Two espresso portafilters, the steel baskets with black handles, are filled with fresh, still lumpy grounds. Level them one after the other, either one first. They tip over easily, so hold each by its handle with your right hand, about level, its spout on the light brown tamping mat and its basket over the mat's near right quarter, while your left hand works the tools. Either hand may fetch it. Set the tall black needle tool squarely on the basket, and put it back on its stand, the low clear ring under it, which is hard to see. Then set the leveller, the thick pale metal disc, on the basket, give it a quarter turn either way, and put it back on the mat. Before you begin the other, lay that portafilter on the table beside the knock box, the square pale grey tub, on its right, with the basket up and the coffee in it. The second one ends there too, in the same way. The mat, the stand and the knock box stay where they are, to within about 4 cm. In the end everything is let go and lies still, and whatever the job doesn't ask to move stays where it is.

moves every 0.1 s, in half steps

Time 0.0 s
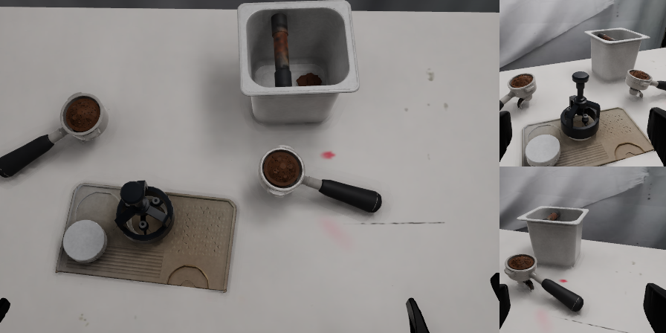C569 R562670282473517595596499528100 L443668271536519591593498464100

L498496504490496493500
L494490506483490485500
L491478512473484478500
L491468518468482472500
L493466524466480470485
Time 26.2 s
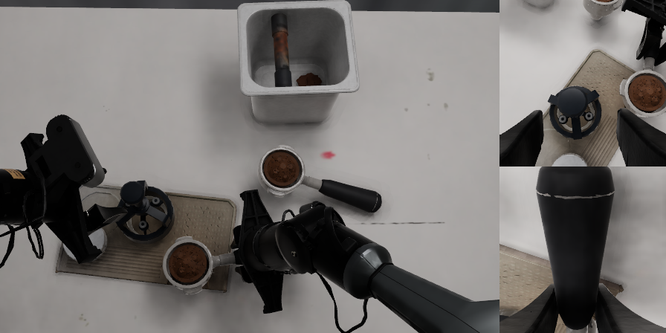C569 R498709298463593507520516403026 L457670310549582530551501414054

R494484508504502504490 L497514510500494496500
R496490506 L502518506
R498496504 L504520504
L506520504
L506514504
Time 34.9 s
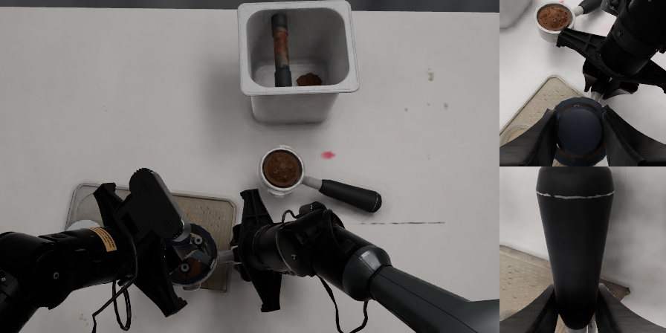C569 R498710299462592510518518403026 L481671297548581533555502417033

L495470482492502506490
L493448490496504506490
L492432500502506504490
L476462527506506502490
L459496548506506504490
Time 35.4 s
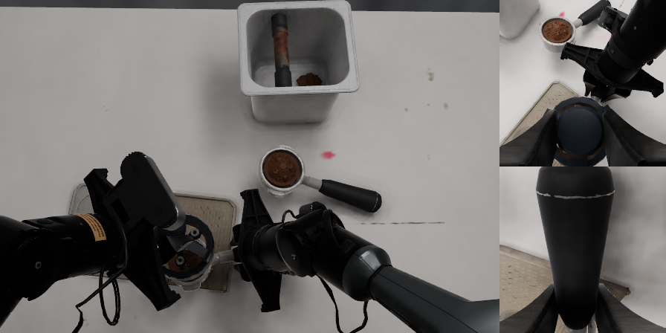C569 R498710299462592510518518403026 L479661298549581533554503416033

L464514540504504504490
L461524544502506504490
L455524548502506504490
L453522551504506504490
L455540546498504502490
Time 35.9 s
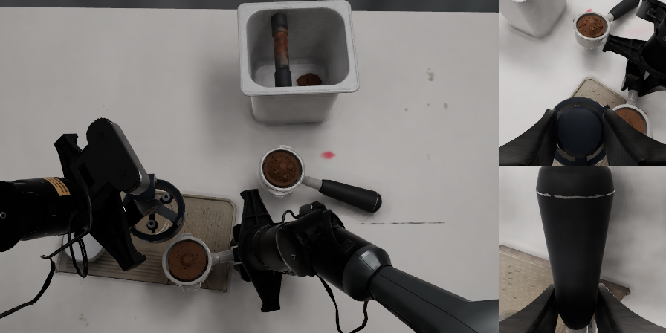C569 R498710299462592510518518403026 L469663309548580537553508415033

L460560538492502500490
L464576536488500497490
L477560523490500497490
L483572509490498497490
L488584501488498499490
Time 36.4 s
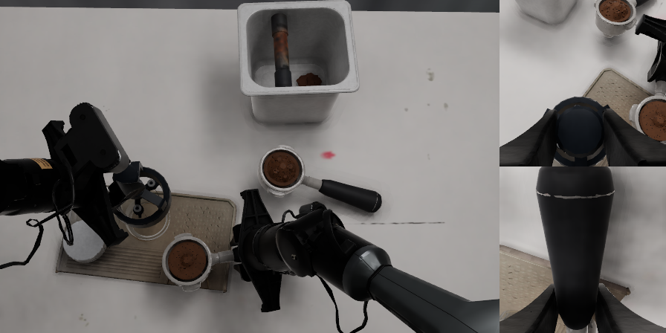C569 R498710299462592510518518403026 L463673316549580536554505416033

L492590498488498499490
L495586490488500499490
L495574482488500501490
L499558480488500501490
L499546480488502501490
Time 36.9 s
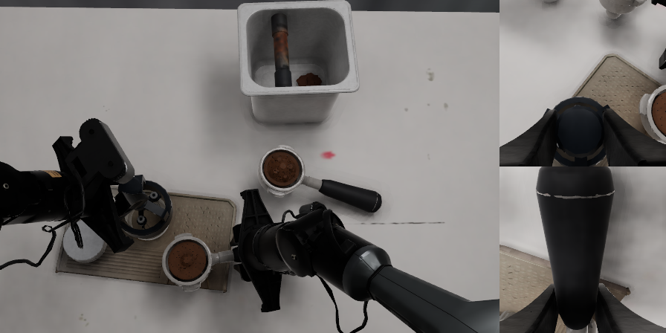C569 R498710299462592510518518403026 L462684316548581534555502417033

L499538480488502499490
L499536478488502501490
L501532478488502501527
L501528480490502499527
L499526480490502501522
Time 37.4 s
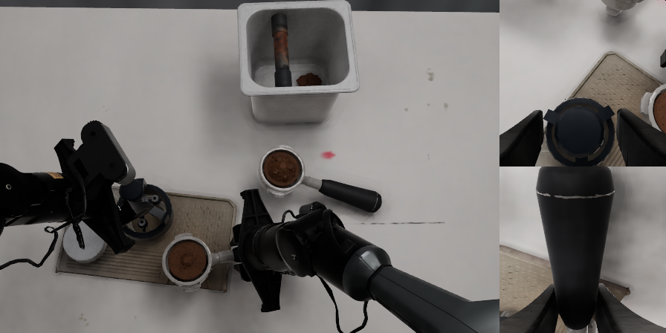C569 R498710299462592510518518403026 L463686316548581533555501417056

L499528478490502501500
L499528478488504501500
L497528478488504501500
L499526478490504501500
L492492471490506501500
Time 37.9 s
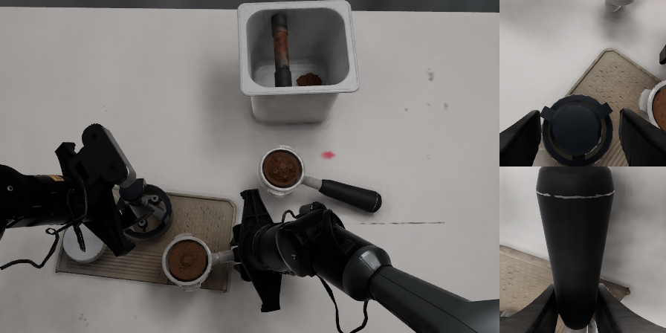C569 R498710299462592510518518403026 L462688315548582531555500416057

L482456467492506502500
L470438470498508504500
L461428480504508506500
L451470487503514512510
L443512489499520518510
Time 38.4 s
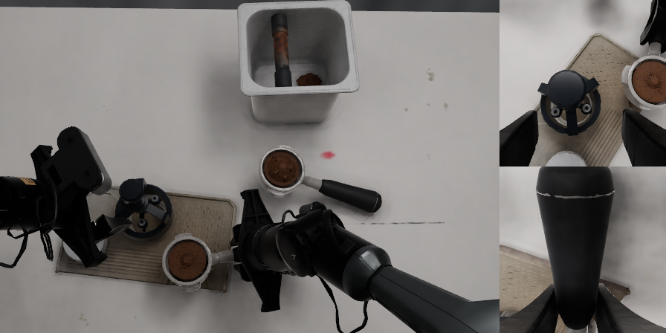C569 R498710299462592510518518403026 L455681310547585526550499413064

L454526493499518516506
L453538487495522518511
L447548481491524518510
L453546477491524518505
L451548473489524515510
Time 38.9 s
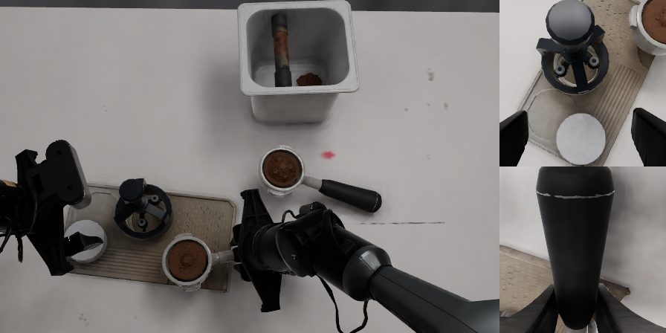C569 R498710299462592510518518403026 L445689307540590517538501407078

L451546473489524515510
L463536478489520511506
L465532480491518510500
L467528482494516508500
L471524482494516508500
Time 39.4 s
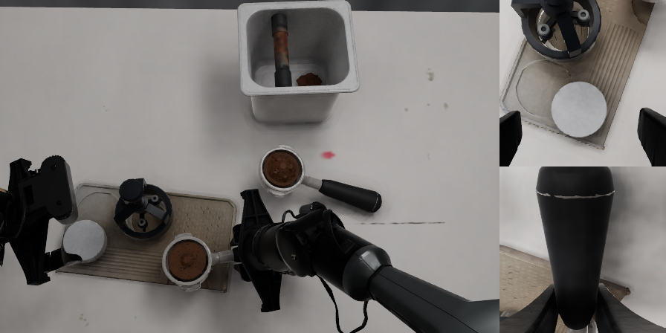C569 R498710299462592510518518403026 L438695304535593509526500404086

L479524489496512506500
L484524495498508506500
L490522499500506504500
L492518502
L496516502
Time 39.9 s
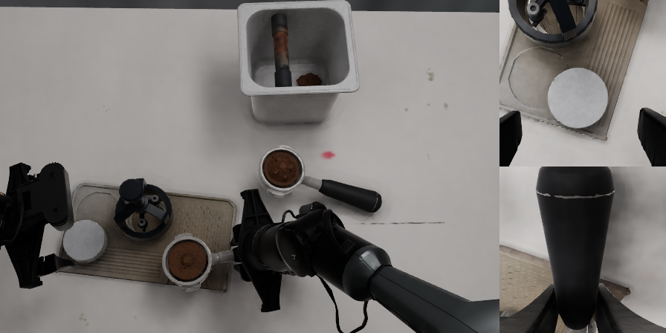C569 R498710299462592510518518403026 L436699304533594507522499403086

L500518502
L504520502
L504516502
L506510500
L506504500
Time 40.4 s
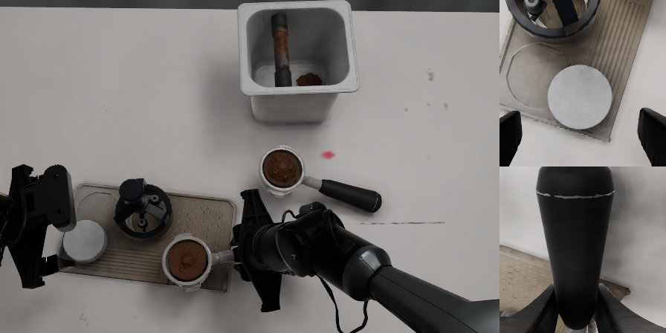C569 R498710299462592510518518403026 L435701304532594507522500403086

L506502500
L504502500
L504502500
L504502500
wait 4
L506518506504498500500
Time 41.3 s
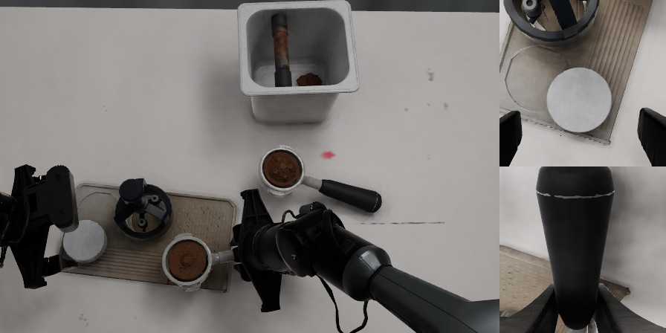C569 R498710299462592510518518403026 L436702304533594507522499402086

L509536513506498500500
L513552511
L516556509
L514548503500500500500
L512538497
